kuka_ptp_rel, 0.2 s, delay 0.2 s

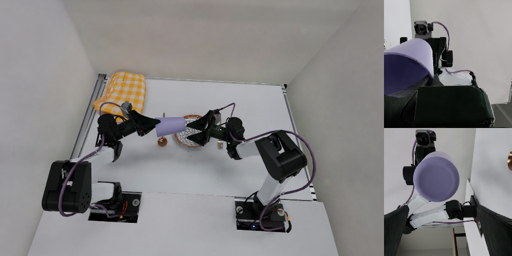R joints 28 100 34 64 -44 89, 277 9 175, 30 95 -2, -2 -1 -100, 95. L joints 0 69 21 49 53 -90, 282 147 224, 60 -80 -1, 1 0 100, 5. Camera -174 -11 914, 53 1 -85, 6 -100 2

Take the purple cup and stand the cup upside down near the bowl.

R: PTP_REL {A1 1.20, A2 1.27, A3 1.86, A4 -0.90, A5 1.10, A6 0.01}
R: GRIP(94.8)
L: GRIP(0.0)
